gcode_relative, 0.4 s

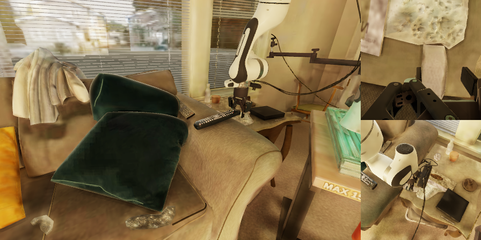R 469 -175 64, -2 -4 -100, -95 31 1, 58. Camera 224 786 462, 51 -75 -42, -83 -56 0

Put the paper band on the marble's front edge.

G91 G1 X-0.7 Y-2.1 Z-9.1 A-0.3 B0.0 C0.5 S58.0
